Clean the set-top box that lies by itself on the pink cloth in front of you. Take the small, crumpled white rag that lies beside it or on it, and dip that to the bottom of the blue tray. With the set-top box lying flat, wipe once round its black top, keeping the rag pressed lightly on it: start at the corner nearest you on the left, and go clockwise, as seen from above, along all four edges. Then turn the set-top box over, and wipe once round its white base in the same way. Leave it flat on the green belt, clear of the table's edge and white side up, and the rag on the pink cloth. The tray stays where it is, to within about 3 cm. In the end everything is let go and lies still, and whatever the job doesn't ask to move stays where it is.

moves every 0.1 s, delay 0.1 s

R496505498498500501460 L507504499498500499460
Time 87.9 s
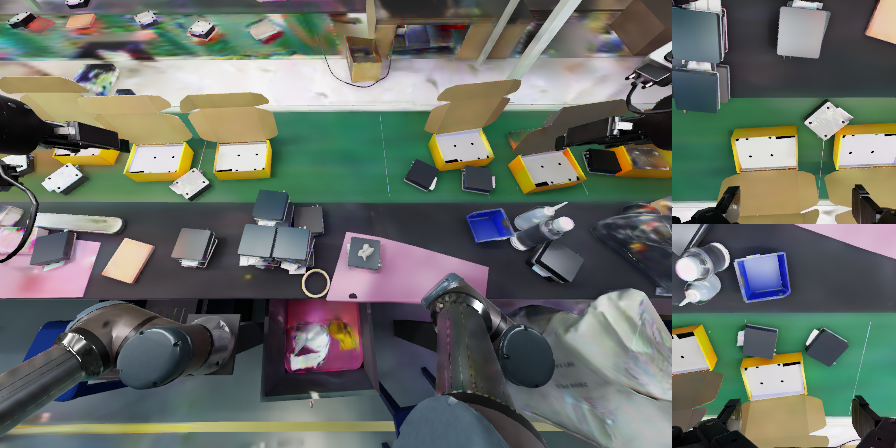C568 R616585324501588548400501500087 L392586325500588548400499502087

R491509497497501502460 L514508498497501499460
R479522492492501504460 L533520495492502497460
R469534489489502506490 L550530493488502496490
R456547484484503509460 L573543490482503494460
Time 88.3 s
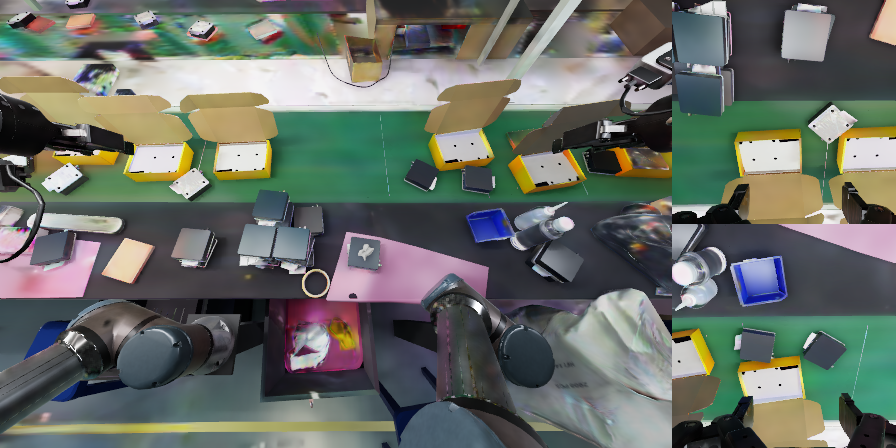C568 R613588323500589545400499501055 L397589324502590544400501502059

R447558480480503511460 L591553488477504493460
R440564477477504512460 L604560485474505492460
R436568475476504513460 L611565483471505491460
R434570474475504513468 L615567482470506491461
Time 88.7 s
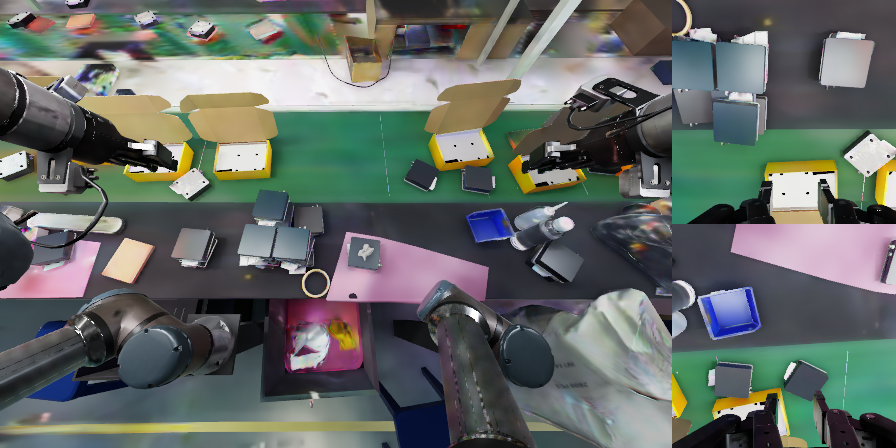C568 R600602319492595530401490504016 L419602322509596527400508505024

R433571474474504513483 L617568481470506490476
R432571474474504513492 L618568481470506490489
R432571473474504513493 L618568481470505490493
R432571473474504513500 L618569481470505490500
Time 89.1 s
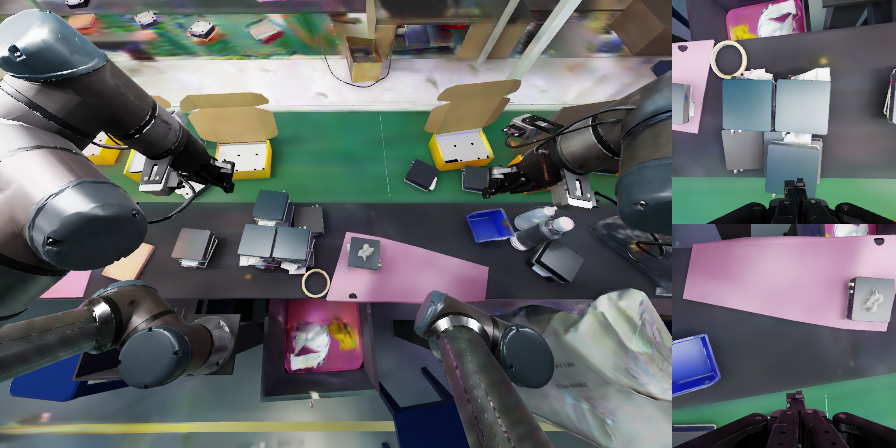C568 R584619313481598510403480511000 L447618317518598501402518507000

R432571473474504513500 L617569481470505490500
R432571473474504513500 L613572481473505491500
R433572473475504513500 L610574482476504492500
R436575475478503511500 L603579482480504494500
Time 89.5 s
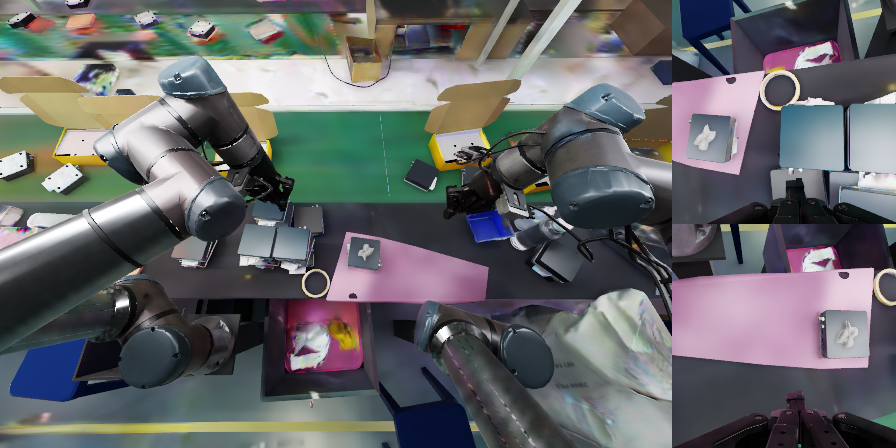C568 R568636307470595490406473519000 L474635313525594477404527506000

R439579476481503510500 L598583481484503495500
R446579478485502507500 L587583481488502496500
R453579481489502505500 L577582481492502497500
R464566484493501503500 L559570484495501498500
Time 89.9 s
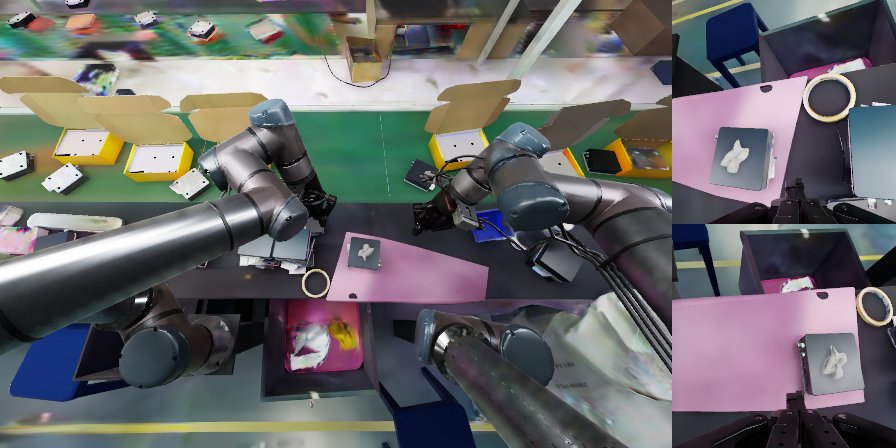C568 R554655302463590477409469525000 L497654309528589465405531504000

R474554488496501502500 L545557487497501499500
R483536492 L529538491
R490522495 L517524494
R495511497 L509513497
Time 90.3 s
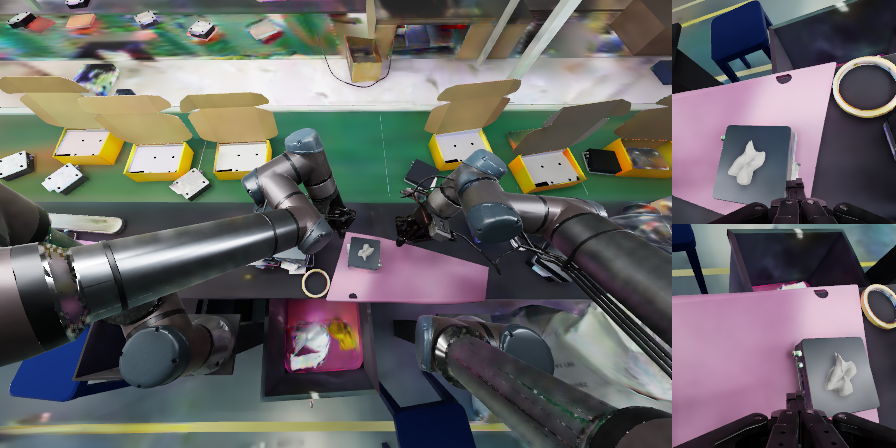C568 R548667299461588474409468527000 L507667306528588463405532504000

R498505499 L504507498
R499502499 L502503499
L501502499
hold
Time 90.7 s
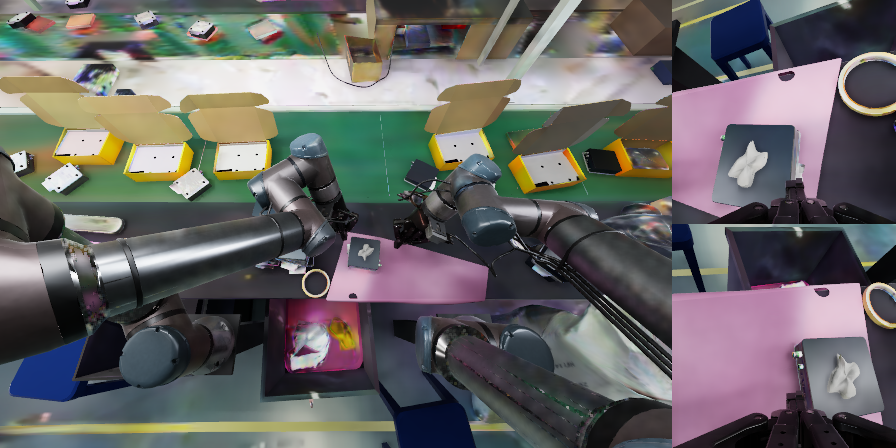C568 R547668299461588474409468527000 L508668305528588462405532504000

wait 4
R497504494 L498504492500499500500
R493509487500498500500 L495508484
R486522476 L493520472500497500500
R481534466500497500500 L491530462500497500500
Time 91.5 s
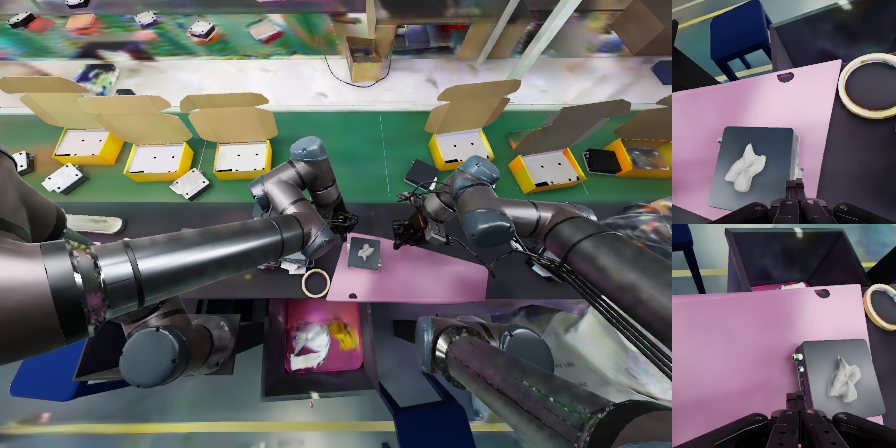C568 R546670297461588473409468527000 L508670303528588462405532504000

R480542471 L496540466
R481547479 L501545474
R482538488 L507537483
R483528494 L511528490
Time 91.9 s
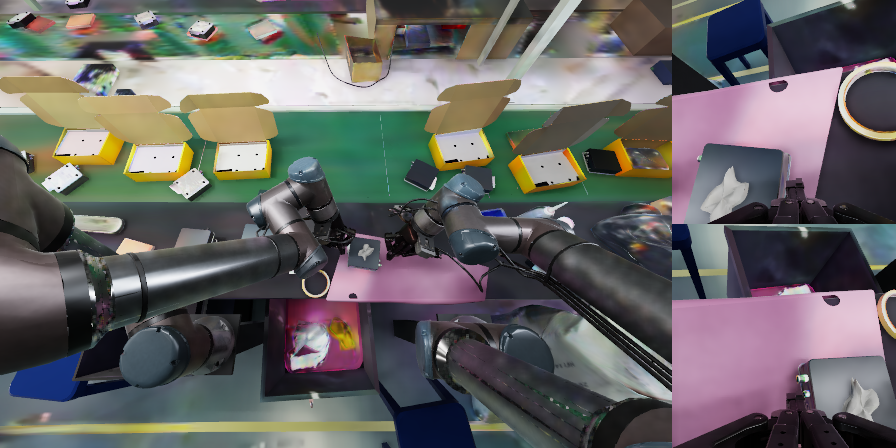C568 R542679291462588473409468525000 L507680295529588463405532502000

R487517497 L510517495
R491509499 L508509498
R500500500 L500500500
R500500500 L500500500
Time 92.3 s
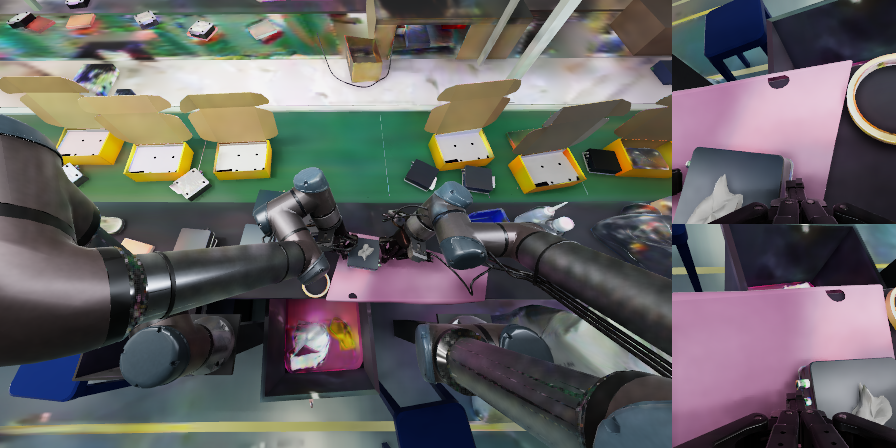C568 R540682290462588473409468525000 L509684294529588463405532501000

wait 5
R501500506 L500499505
R502500510 L500499509
R502501514 L500500514
R502502517 L500500518
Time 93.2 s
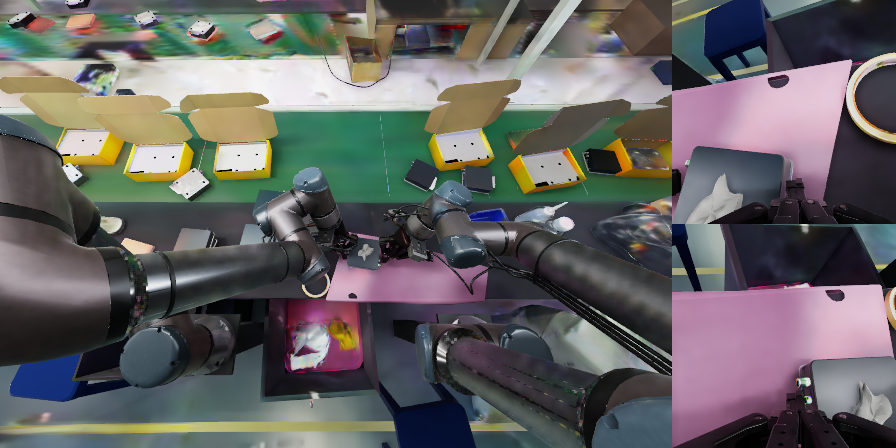C568 R540683291462588473409468525000 L509683295529588463405532502000

R499504514 L502501515
R496505511 L504502512
R495504507 L504502508
R496503504 L504502505
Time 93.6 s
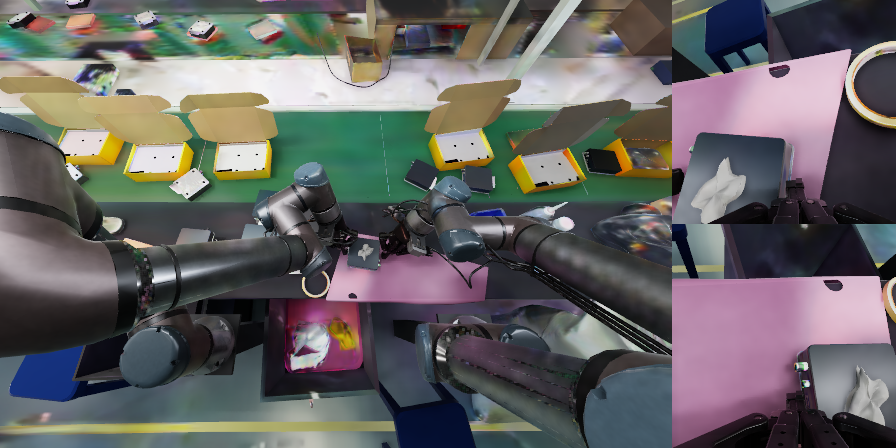C568 R539683295462588473409468525000 L509683298529588463405532502000

R497502502 L502501502
R498501501 L501501501
hold
hold
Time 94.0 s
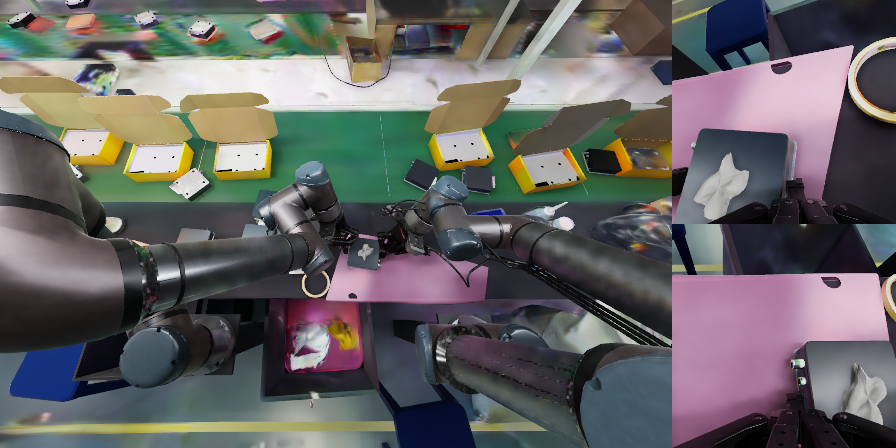C568 R539684295462588473409468525000 L510684299529588463405532501000

hold
L501501500
L502500500
L503500500
R499500500 L503500500
L503500499
L503500499
R499500500 L503500499
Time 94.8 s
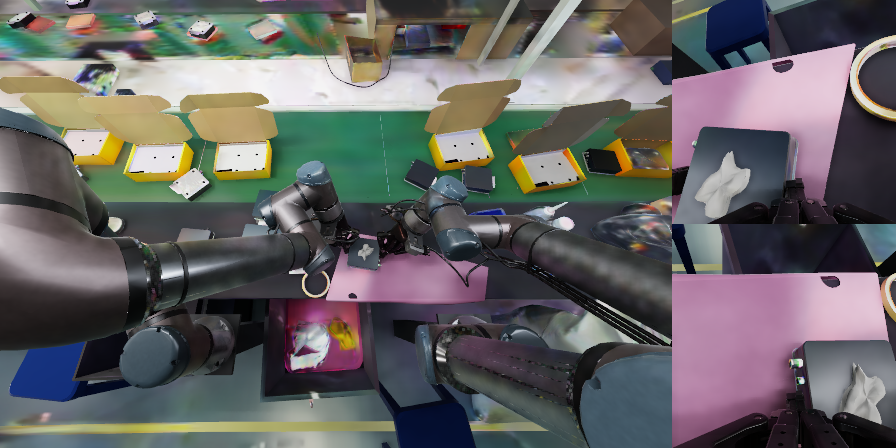C568 R539684295462588473408468525000 L511684299529588463405531501000

R499500500 L504500499
L504499499
R498495501 L504495500
R498491502 L504490500
R498484503 L503483502
R498479504 L503477503
R498482503 L503479503
R499486503 L503484502
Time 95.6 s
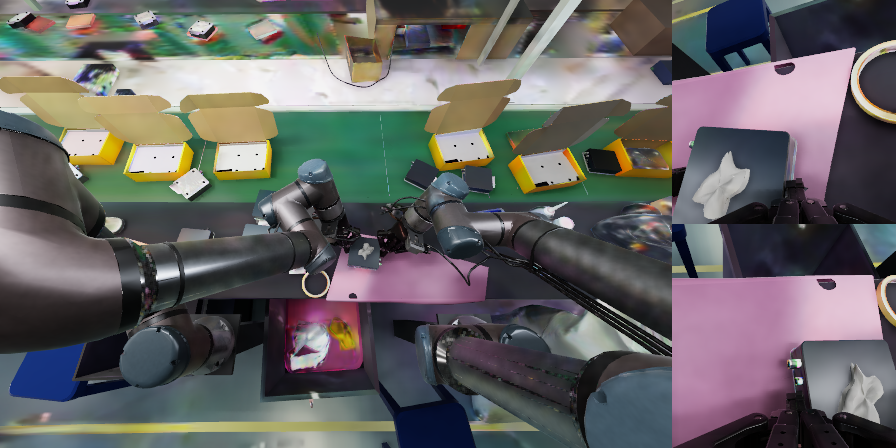C568 R538680296462588472408469525000 L510681299528588462405531501000

R499491502 L503489501
R499495501 L503492501
R499497501 L503494500
R499498501 L503495500
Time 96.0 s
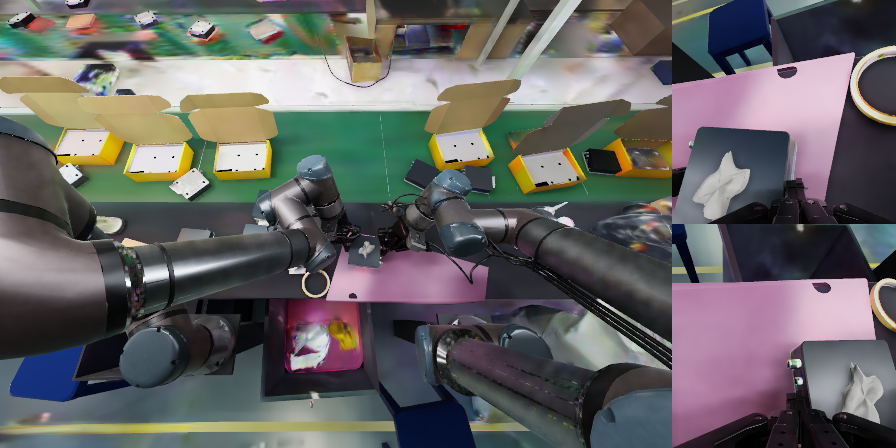C568 R538679296462588472408469525000 L510679300528588463405531501000

L503496500
L503496500
L503496500
L503496500
L503496500
L503496500
R499499507501499500500 L503497506
R498499513 L504497512501499499500
R498499529 L503497528
R497499544501498501500 L502498542501498499500
R496499559500497501500 L502497557501497499500
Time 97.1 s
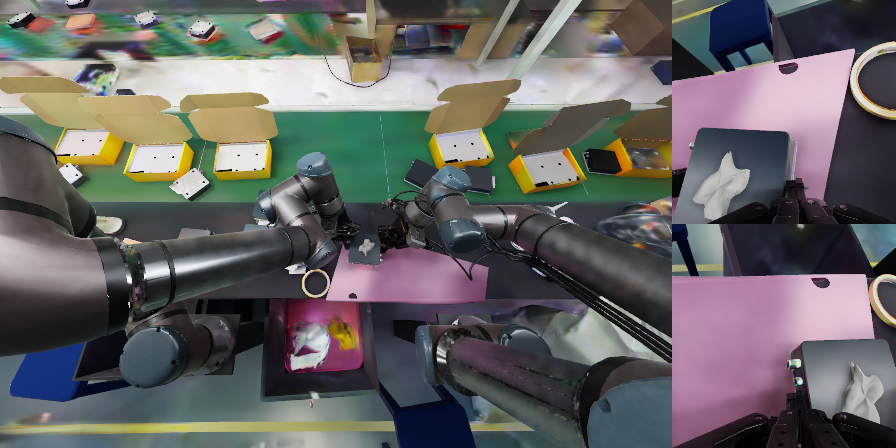C568 R539678300463589473408469524000 L511679304529588463405531500000

R496499570500496501500 L501497567500497499500
R496499576500496501500 L501497573500497499500
R496499580500496501500 L501497577500497499500
R496499582500496501500 L501497579500497499500
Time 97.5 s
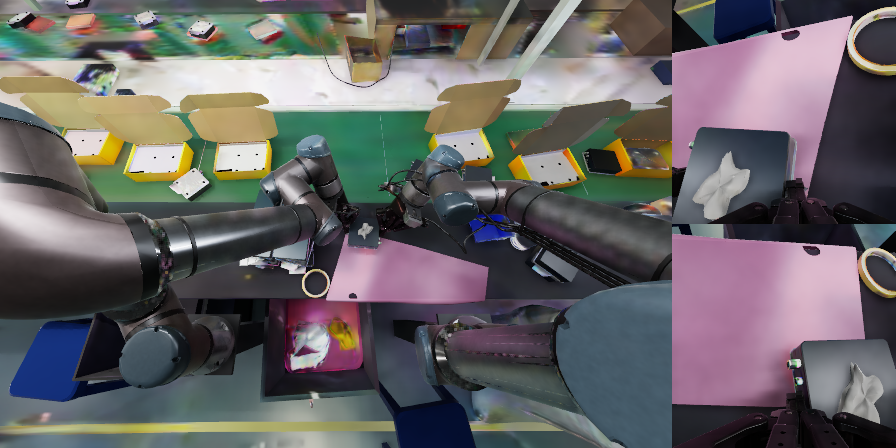C568 R538678317463589472408469522000 L510679320530588464405531498000

R496500582500496501500 L501497579500497498500
R495500583500496501500 L501498580501497498500
R495500583500496501500 L501498580501497499500
R495500583500496501500 L501498580501497499500
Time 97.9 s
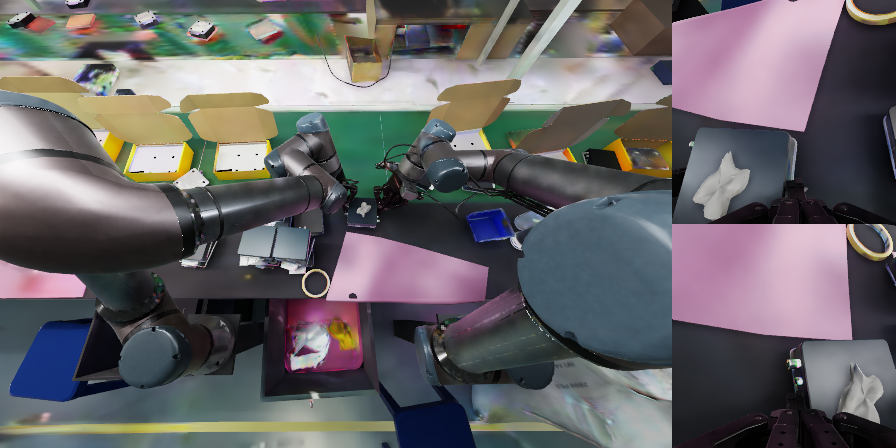C568 R538678337464589471407468519000 L510679339531588465405531495000

R495500583500496500500 L501497580500497499500
R495499583500496500500 L501497580500497499500
R495499582500496500500 L501497579500496499500
R495499582500496501500 L501498579500496499500
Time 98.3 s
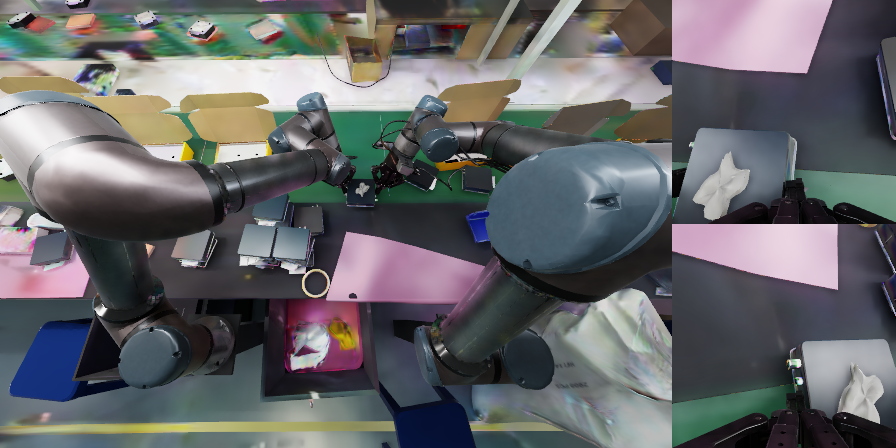C568 R538678358465589470406469516000 L510679358532588466405531492000

R495500582500496501500 L501498579500496499500
R495503575500497501500 L501501573501497499500
R495505568500497501500 L501503566
R495515552 L501513551
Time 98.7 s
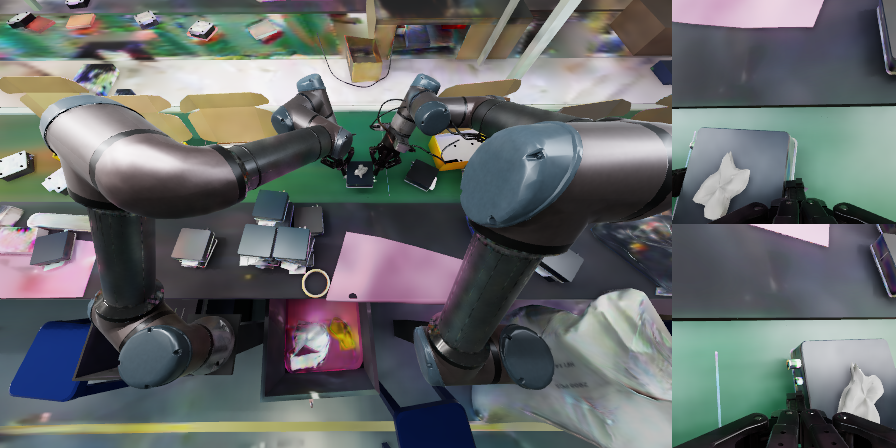C568 R538678377466589469406469513000 L509679377533588467406531489000

R496524539 L501522538
R497526524 L501524524
R498525514 L501523514
R498518507 L502516508
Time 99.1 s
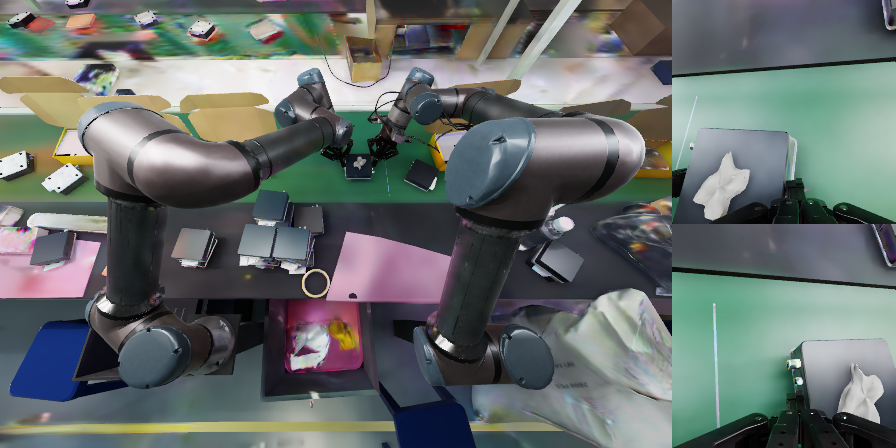C568 R537683386466589468406468512000 L509684385534588467406532489000

R499512503 L502510504
R499507501 L502505502
R499503500 L502502501
R499502500 L502500501
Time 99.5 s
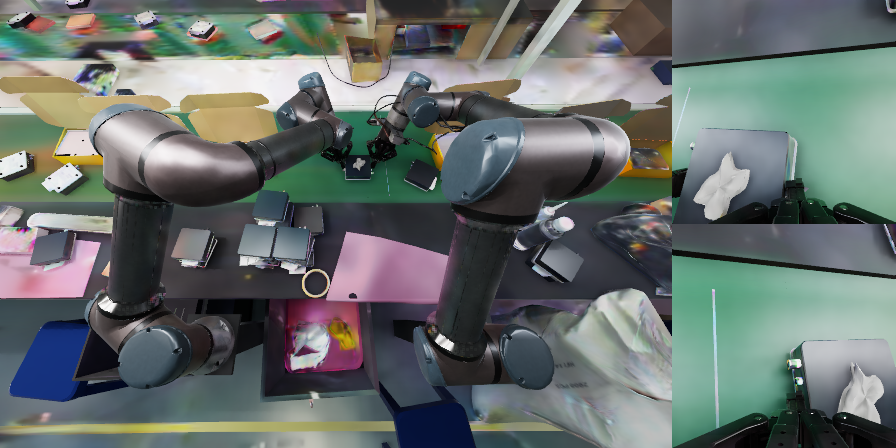C568 R537686387466589468406468512000 L509687386534588467406532489000

L502499500
L502499500
L502499500
R505500500500500500540 L496499500
R512500500500500500540 L491499500
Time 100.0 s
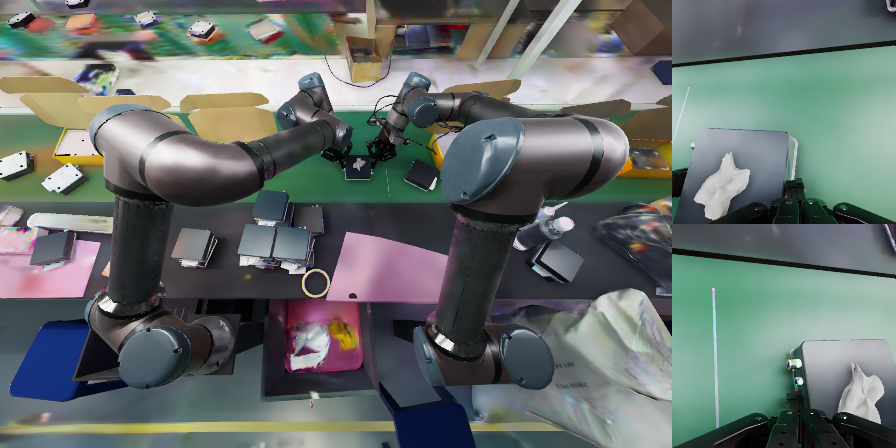C568 R537686387466589468406468512000 L509687386534588467406532489000

R521495500500500500540 L484488500
R531490500500500500540 L479477499
R527475499500500500537 L474450499
R521461499500501499522 L470429499
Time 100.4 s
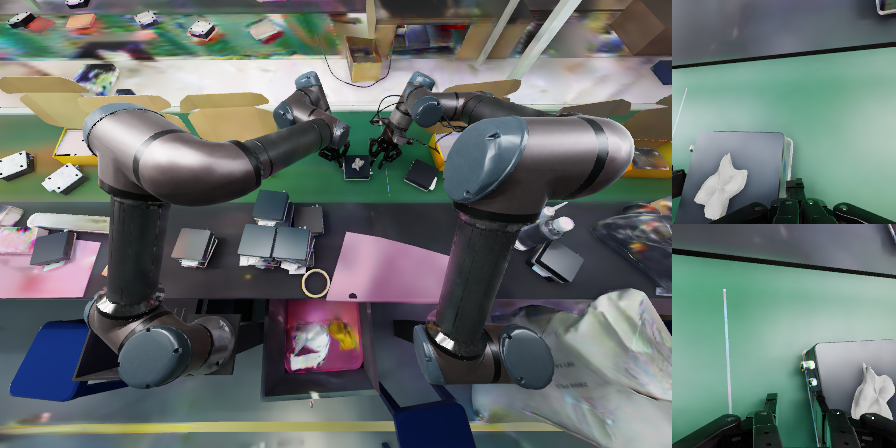C568 R542685387466589468406468512040 L505684387534588467406532489000

R508461499503505495513 L457414493503500503500
R496463500505509491513 L444405488506500506500
R482473500509517484500 L425412479512501511500
R470484498512523478500 L409423469516502516500
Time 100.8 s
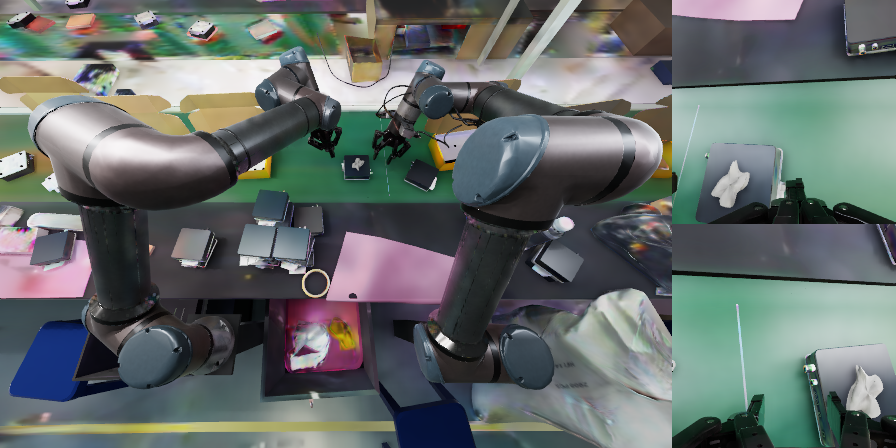C568 R543676387469591472405472516054 L495664385531590470405530490000

R462491498515528474500 L398434463519503520500
R457495498517532471500 L391441458521504522500
R455500497517529473500 L395449460521504521500
R455503497515526476500 L401455462520503520500
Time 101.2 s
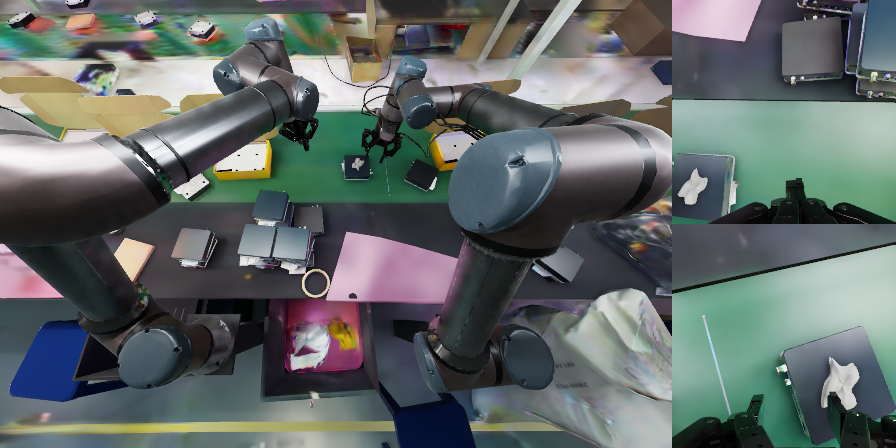C568 R534675387486598488407491536054 L471648377515598484401515496000

R461507497511519483500 L420465469516503516500
R467510497508513489500 L437473476513502512500
R478509497504507494500 L459482484509501508500
R486508498502504497500 L475489490505501505500
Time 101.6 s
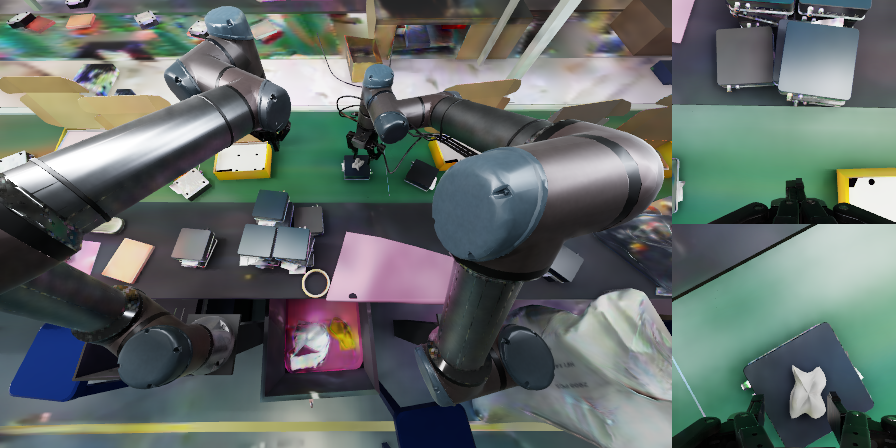C568 R525676386499600499413499549054 L452640370503600497400503500000

R493505498 L486494494503500503500
R497503499 L493496497
L496498498
L498498499
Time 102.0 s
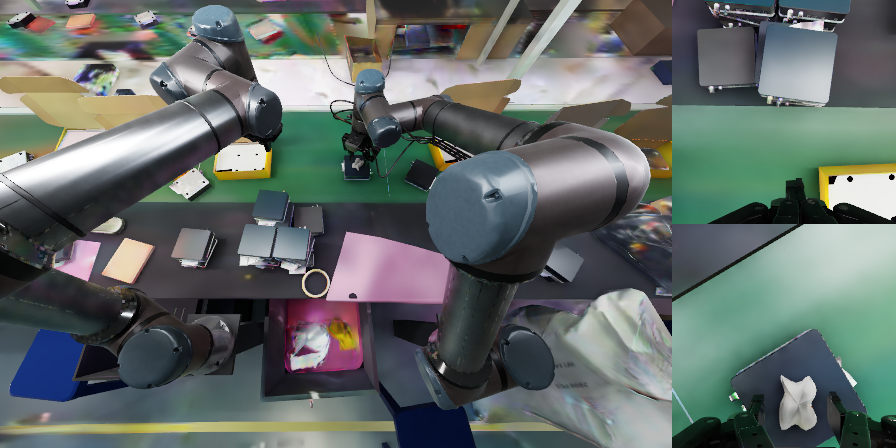C568 R523677386500600500414500550054 L449639369500600499400500500000

hold
hold
hold
hold
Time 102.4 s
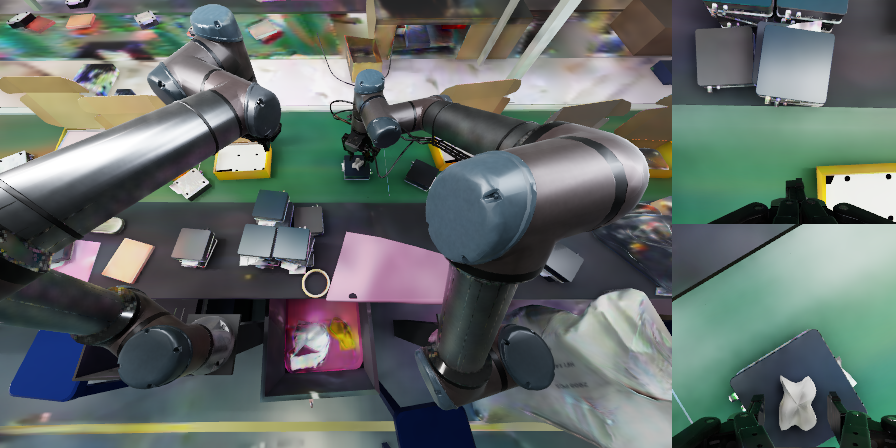C568 R523677386500600500414500550054 L448638368500600500400500500000

hold
R500506501500497500500
R500511503500495500500
R500517503500495500500
R500520503500496500500
R500517502
R500512501
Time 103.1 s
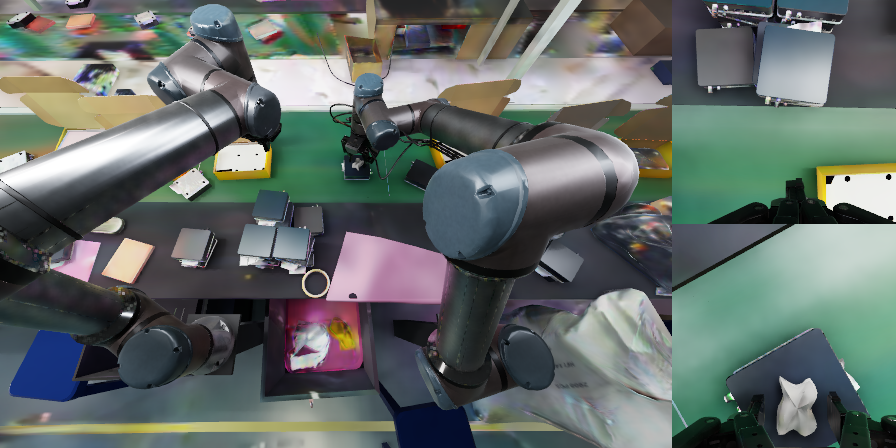C568 R523681386500600500412500547054 L449638368500600500400500500000

R500507501
R500503500
hold
hold
